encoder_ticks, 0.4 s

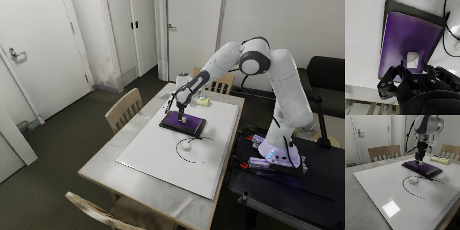R joints 16 32 -19 -116 19 145 -33, 600 -37 65, 0 1 -100, -25 97 1, 64. Camera 221 918 884, 34 -72 -61, -91 -42 -1
2227,2409,1827,731,2265,3697,1676,64

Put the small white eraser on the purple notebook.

2274,2217,1754,651,2163,3590,1724,64
